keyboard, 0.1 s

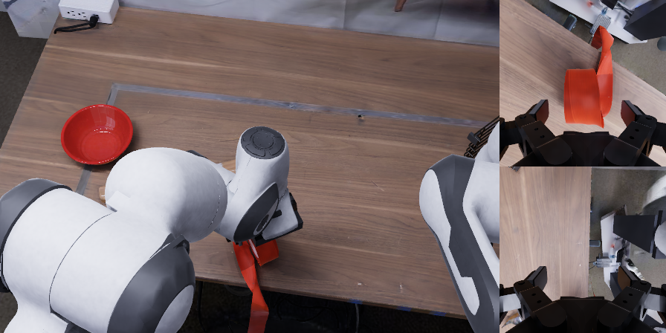R 345 926 424, -3 100 -1, -14 -1 -99, 85. L 21 1132 516, 0 100 -1, -92 0 -40, 85. Camera 1241, 0 86 51, 100 0 0

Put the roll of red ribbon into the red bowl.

L> f4
